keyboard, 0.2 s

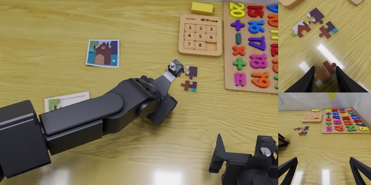R 218 682 262, 6 36 93, 100 3 -8, 100. L 62 746 390, 43 82 38, 67 0 -74, 40. Camera 760, 0 87 49, 100 0 0

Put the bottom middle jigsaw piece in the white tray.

L> a23 r17 s7 q4 x4
